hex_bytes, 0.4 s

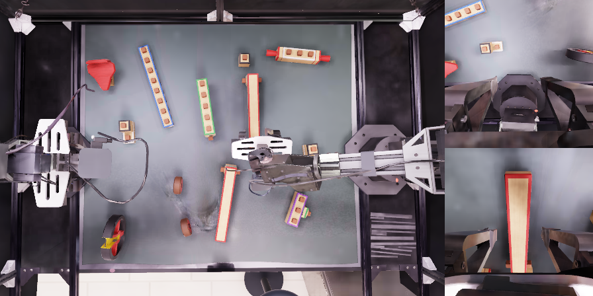R 101 783 76, -1 91 41, -100 0 -4, 52. L -285 578 -4, 3 100 -1, 0 -1 -100, 54. Camera 846, 1 100 4, 100 -1 0

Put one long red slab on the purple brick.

7FF7F988A8008008000007FC8018017EB7F97FF000
